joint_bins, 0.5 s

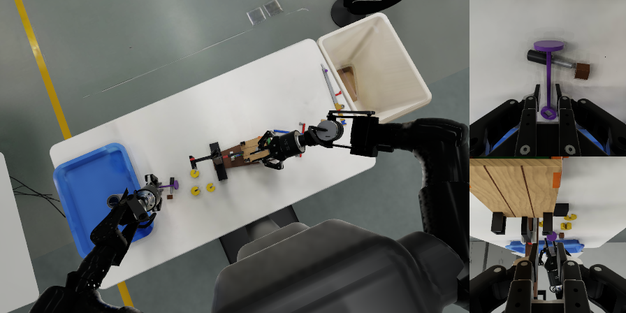R joints 49 -28 -9 70 52 11 -26, 302 -49 122, 6 79 -61, -100 7 0, 23. L joints -41 39 -4 -76 1 20 28, 322 325 23, 24 -4 -97, -96 17 -24, 25. Camera 235 51 926, 11 -4 -99, -33 -94 0

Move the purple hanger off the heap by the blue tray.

128 128 128 128 128 128 128 68 121 125 142 134 117 126 119 66
